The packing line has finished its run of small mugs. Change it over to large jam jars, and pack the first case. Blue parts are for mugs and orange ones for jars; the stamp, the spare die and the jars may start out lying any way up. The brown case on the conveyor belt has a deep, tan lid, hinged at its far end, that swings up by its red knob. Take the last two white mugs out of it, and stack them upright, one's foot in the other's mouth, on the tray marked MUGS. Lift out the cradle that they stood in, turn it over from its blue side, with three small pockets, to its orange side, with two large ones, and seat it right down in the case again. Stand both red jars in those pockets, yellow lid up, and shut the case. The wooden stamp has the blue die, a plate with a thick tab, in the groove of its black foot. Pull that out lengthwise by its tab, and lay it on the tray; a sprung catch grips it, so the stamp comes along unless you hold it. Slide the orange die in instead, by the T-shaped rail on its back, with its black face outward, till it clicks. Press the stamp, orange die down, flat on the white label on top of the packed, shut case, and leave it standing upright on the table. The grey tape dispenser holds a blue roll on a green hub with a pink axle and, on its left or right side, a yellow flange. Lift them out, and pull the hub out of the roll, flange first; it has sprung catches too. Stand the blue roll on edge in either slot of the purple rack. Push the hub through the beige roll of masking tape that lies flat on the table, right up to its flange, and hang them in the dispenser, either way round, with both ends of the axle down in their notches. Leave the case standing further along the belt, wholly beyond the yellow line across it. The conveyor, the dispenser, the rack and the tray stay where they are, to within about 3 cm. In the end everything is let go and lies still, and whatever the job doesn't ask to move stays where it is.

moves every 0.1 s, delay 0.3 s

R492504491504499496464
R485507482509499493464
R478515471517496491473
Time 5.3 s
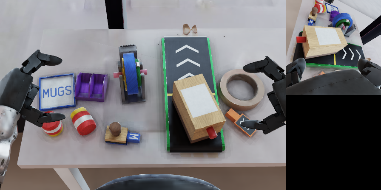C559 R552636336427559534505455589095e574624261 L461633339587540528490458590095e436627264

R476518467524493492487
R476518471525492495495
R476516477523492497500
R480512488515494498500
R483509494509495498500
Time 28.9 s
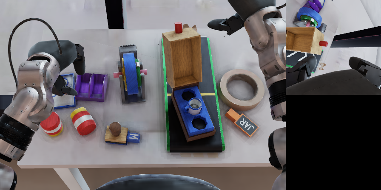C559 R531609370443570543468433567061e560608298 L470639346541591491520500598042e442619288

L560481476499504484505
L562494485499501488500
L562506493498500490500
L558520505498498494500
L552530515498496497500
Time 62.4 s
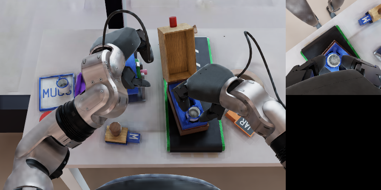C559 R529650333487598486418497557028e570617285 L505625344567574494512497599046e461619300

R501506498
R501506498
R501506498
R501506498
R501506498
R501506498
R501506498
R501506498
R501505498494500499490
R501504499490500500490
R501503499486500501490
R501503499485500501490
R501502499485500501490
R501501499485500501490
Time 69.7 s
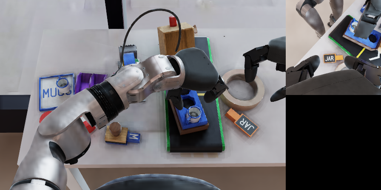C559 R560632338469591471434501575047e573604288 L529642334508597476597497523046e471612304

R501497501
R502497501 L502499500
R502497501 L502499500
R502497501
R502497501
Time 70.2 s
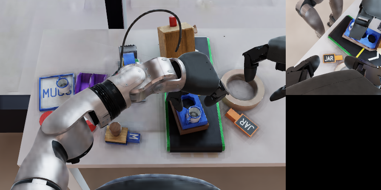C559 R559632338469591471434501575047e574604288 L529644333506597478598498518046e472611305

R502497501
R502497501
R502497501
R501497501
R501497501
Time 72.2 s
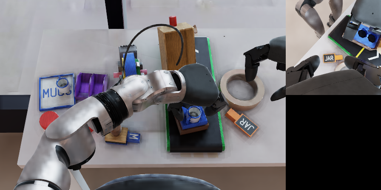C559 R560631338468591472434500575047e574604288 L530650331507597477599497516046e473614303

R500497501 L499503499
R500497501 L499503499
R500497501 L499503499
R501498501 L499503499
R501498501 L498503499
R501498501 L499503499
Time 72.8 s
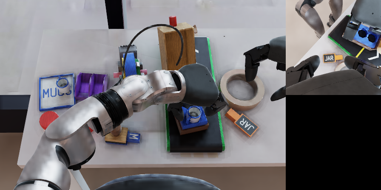C559 R560631338468591472434500575047e574604288 L530650331507597477599497516046e473614303

R500497501 L499502499
R500497501
R500497501
R500497501 L499501500500500500460
R500497501 L499501500500500500460
R500498501 L500501500500500500468
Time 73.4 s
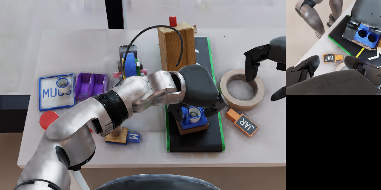C559 R560631338468591472434501575047e574604288 L530651331506597477599498516046e473615303

R501498501 L500500500500500500475
L500500500500500500475
L500500500500500500475
R500498501
R500498501 L500500500
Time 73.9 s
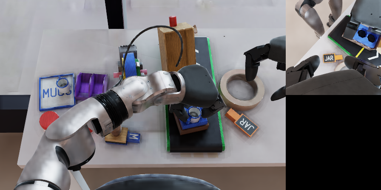C559 R560631338468591472434500575047e574604288 L530651331506597477599498516029e473615303

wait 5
L500496499
L500492499
L500488499
L500487500
L499481501499498499490
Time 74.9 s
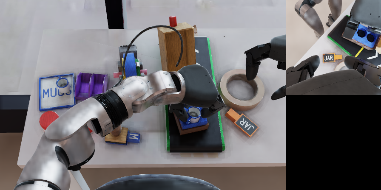C559 R560631338468591472434500575047e574604288 L530651331506597477599498516029e473614303

L497475501499496499490
L477476505497488498490
L460480507496481498490
L443487511495475497490
L441490510496475497490
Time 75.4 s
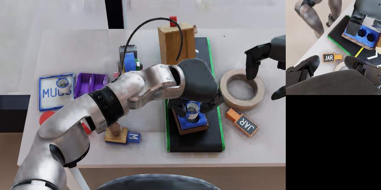C559 R560631338468591473434500575047e574604288 L527645331505597477598500520029e469614303

L437494514497473498490
L435496517498472499490
L435499520499471499490
L434501522501470500490
L434505525502468500490
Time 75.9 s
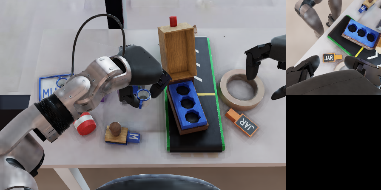C559 R560631338468591473434500575047e574604288 L501643338513596474583504555029e451615298

L433508526503466500490
L435511527504464501490
L437512527505462501490
L449512524505466502490
L460512519505470502490
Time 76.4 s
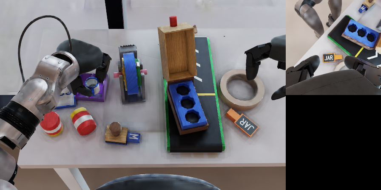C559 R560631338468591473434500575047e574604288 L473646349523596483549504587029e443615292

L472508513504479502490
L480504510504485502490
L488500506503492502490
L493498504502496502490
L495497503
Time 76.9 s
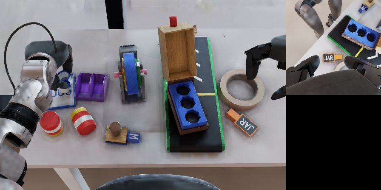C559 R560631338468591473434499575047e574604288 L457653358526597498509500600029e445617293

L496497502
L497497502
L497496502
L497496502
L497496502
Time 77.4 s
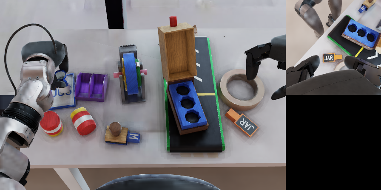C559 R560631338468591473434499575047e574604288 L456654359526597500504499600029e446617294

L497496502
L497496502
L498497502
L499498501
hold
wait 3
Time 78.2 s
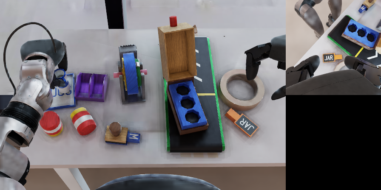C559 R560631338468591473434499575047e574604288 L455653359525597501504498600029e446617294

L498503500
L497506500499500501490
L497509500
L499511499
L501511499
L501511499
L501509499
L500506498
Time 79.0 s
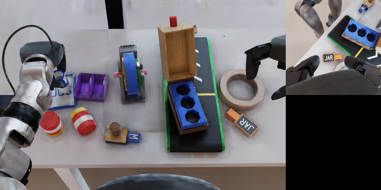C559 R560631338468591473434499575047e574604288 L454655359524597501503498600029e447617294

L500504498
L501503499
L501503498
L500503498
L501503499
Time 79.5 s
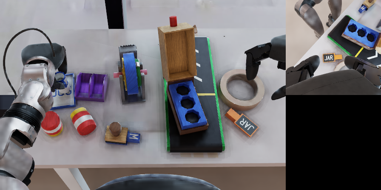C559 R560631338468591473434499575047e574604288 L454657360524597501503498600029e448618294

L500503498
L500503498
L501502499
L501503498
L501503498
L501503498
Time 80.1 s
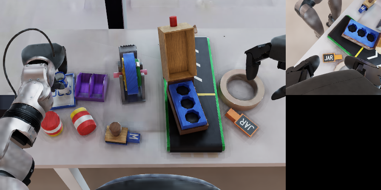C559 R560631338468591473434499575047e574604288 L454657360524597501503498600029e448618294

L500503498
L500503498
L501503498499501500540
L500503498499500500540
L500503498499500501540
L500503498499500501534
L500503498498501500526
L501504498498501500518
L500504498498500500512
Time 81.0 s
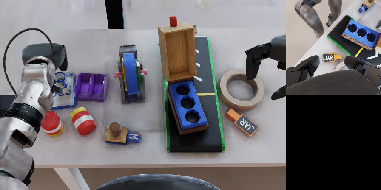C559 R560631338468591473434499575047e574604288 L454656360524597502504497600055e448618294

L501503499499500500509
L502502499499500500507
L502502499499501500506
L502502499499501500506
L502502499499501500506
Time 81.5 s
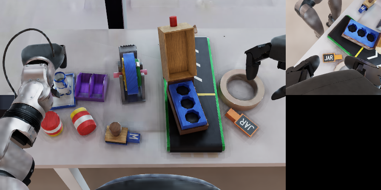C559 R560631338468591473434499575047e574604288 L454657359524597501503498600071e448618294

L501502499499501500505
L501502499499501500505
L501502499499500500505
L501502499500500500505
L504491497500508499505
L507479496500516498505
L522471490500526496505
L541469487500533494505
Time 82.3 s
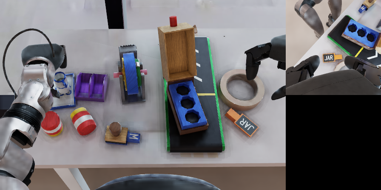C559 R560631338468591473434499575047e574604288 L454656359523597501504498600072e447618294

L554470485501536494505
L562474483501536494505
L562480484501532496505
L558485485501528497505
L556491486500525498505
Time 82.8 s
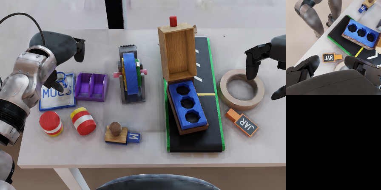C559 R560631338468591473434499575047e574604288 L466644354525597493543495590072e442614292

L554494487500523499505
L558497486500524500500
L562500486500525501500
L564505487500524503500
L563510488499522504500
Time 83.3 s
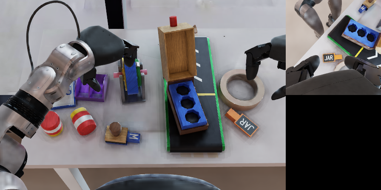C559 R560631338468591473434499575047e574604288 L490638348523596486575491565072e448613297

L555516490498518505500
L550518490498517505500
L537519493498513504500
L528520493498510504500
L516519496499505503500
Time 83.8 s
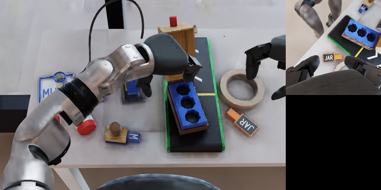C559 R560631338468591473434499575047e574604288 L518640341514597480593494535072e464612304

L510515496
L504509498
L503504498
L502503498
L503502497
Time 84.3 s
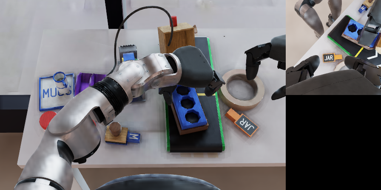C559 R560631338468591473434499575047e574604288 L528646339507597479597498525072e475611305

L502501497
L503501497
L503501497
L503501497
L502501497
L502501497
L502501497
L501501498
L501501498
L501502498
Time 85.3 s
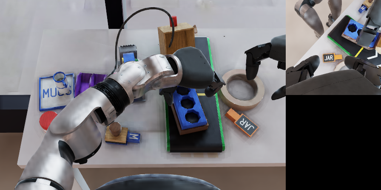C559 R560631338468591473434499575047e574604288 L528647339507598479597498525072e476611305

L501502498
L501502498
L501501498
L502501498
L501501498
L501501498
hold
L501501498
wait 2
L501509497498500499500
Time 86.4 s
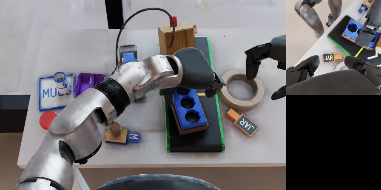C559 R560631338468591473434499575047e574604288 L528647339507598479597498524072e476611304

L502517494
L502520494
L501519495
L501514496
L500510497
L501505498
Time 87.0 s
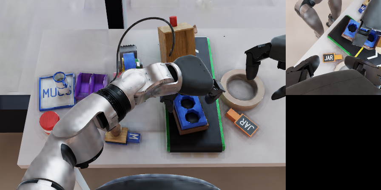C559 R560631338468591473434499575047e574604288 L529652337508597477597498525072e476613304

L501503499
L501502499
hold
hold
hold
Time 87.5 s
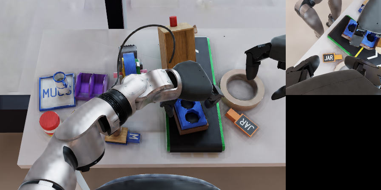C559 R560631338468591473434499575047e574604288 L529655336508597477597498525072e477614303

hold
L501500499499500500460
L500500500500500500460
L500500500500500500460
L501500500500500500460
L501500500500500500460
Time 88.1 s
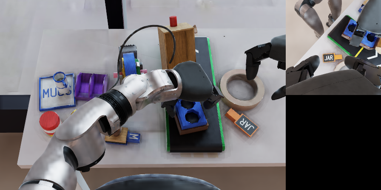C559 R560631338468591473434499576047e574604288 L529655336508597477597498525061e477614303

L500500500500500500460
hold
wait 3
R500500500500500500530 L500496500
R500500499500500500530 L500492500
R500500500500500500524 L501488499
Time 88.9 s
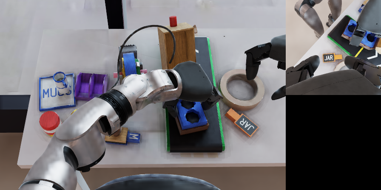C559 R560631338468591473434499576047e574604288 L529655336508597477597498525056e477614303

R500500500500500500516 L501485500
R500501500500500500511 L502480500
R499501500500500500508 L502476501
R499501500500500500506 L502474498
R499501499500500500506 L504474494
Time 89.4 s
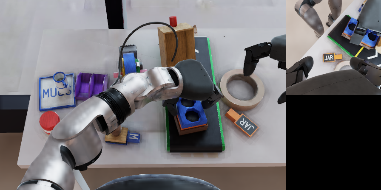C559 R560631338468591473434499576070e574603288 L528652336506597477597500524056e475614303

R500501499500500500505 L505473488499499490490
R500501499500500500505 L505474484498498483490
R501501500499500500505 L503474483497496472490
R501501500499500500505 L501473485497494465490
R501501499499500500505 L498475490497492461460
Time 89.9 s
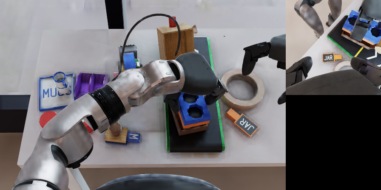C559 R559631338468591473434499575072e574604288 L528644333510597477597496525056e471615303

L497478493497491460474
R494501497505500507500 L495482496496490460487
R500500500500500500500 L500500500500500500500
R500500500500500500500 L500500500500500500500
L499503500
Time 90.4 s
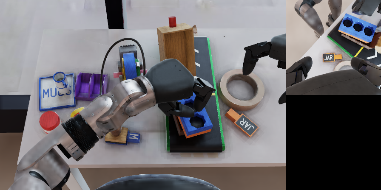C559 R560631338467591473434499575073e574603288 L527637328558577473580453539002e461625295

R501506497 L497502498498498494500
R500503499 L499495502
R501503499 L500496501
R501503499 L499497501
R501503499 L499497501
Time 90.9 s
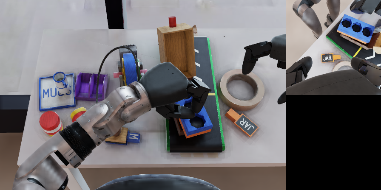C559 R559630338466591475434497575073e574604288 L527638327562573473577450541000e460627292

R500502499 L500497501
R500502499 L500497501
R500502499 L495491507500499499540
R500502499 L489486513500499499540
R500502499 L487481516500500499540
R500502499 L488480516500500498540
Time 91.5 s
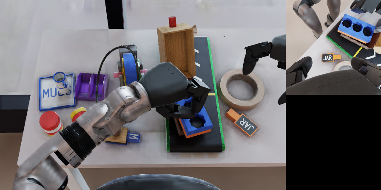C559 R560630338466591474434497575073e574604288 L527637327562574473576450541002e459627293

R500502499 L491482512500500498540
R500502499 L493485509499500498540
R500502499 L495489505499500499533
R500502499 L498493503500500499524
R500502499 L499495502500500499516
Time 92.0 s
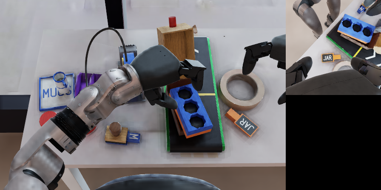C559 R560630338466591474434497575073e574604288 L523632333562574474577450540048e458623296

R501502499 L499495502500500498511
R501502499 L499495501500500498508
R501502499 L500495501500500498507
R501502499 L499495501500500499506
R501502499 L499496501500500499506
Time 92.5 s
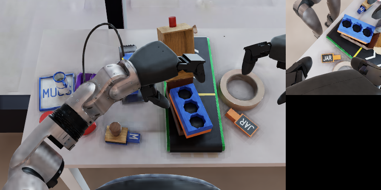C559 R559630338467591474434497575073e574604288 L522630334562574473577450541070e458622296

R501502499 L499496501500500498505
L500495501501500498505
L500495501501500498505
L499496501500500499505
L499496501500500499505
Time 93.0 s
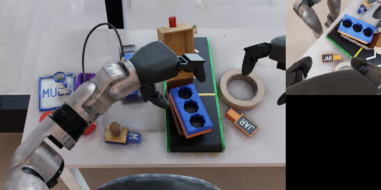C559 R559631338467591474434497575073e574604288 L522630334562574473577450540072e458622297

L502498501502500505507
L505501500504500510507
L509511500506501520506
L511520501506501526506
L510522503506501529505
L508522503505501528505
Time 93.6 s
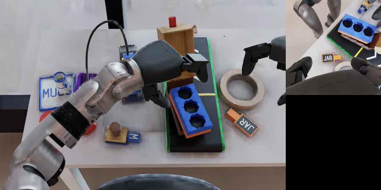C559 R559631338467591474434498575073e574604287 L523631334556579475581455539073e460621298

L505519504504501524505
L503516504502501521505
L502512504502500515505
L501509503501500510500
L500505502501500505500
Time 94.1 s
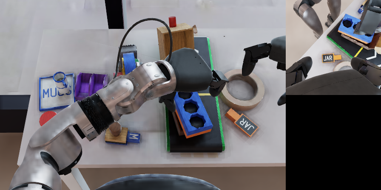C559 R559631338467591474434498575073e574604287 L529640333521596480594486532074e467617302

L499501503
L499499502
L499498502
L499498502
L499497502
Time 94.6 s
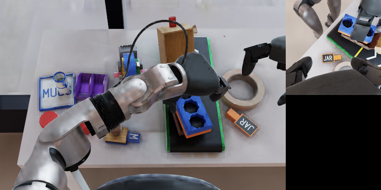C559 R559631338467591474434498575073e574604287 L529643333510598481595496531075e471616303

L499497502
L499497502
L500497502
L500497502
L500498502
L500498502
L500498502
L500507500
L501515499501499501500
L500520497
L500520498
L501514498
L500510500
L500505499
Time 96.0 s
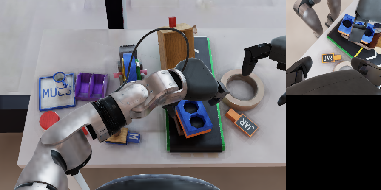C559 R559631338467591474434498575073e574604287 L529648333509598482595497532075e471617302

L499503500
hold
hold
hold
L500500500500500500460
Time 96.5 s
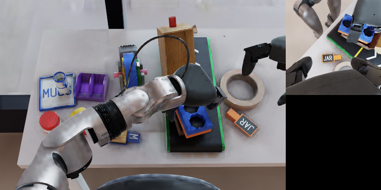C559 R559631338467591474434498575073e574604287 L529651333508598482595498532075e471618301

L500500500500500500460
L500500500500500500460
L500500500500500500460
L500500500500500500460
L500500500500500500460
hold
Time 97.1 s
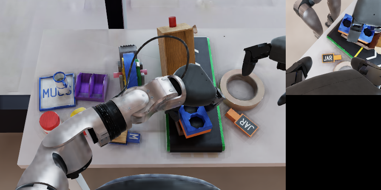C559 R559631338467591474434498575073e574604287 L529651333508598482595498532056e471618301

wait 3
R500500500500500500496 L500492500500499498490
L500483500
L500476499501498487490
L499474500503496478490
L497474498504495468490
L498472498505495465490
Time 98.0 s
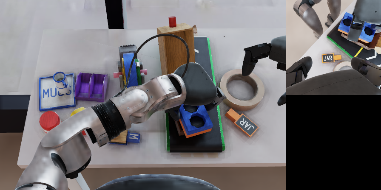C559 R559631338467591474434498575073e574604287 L529649332510598483595496532056e470619300

R495498499504499506500 L496474497505495463490
R491496499508498512500 L496474497506494462490
R478492498514496522500 L494476497506494461490
R467490497518496527500 L492477497506495461490
R457491495519496531500 L490478497505495461490
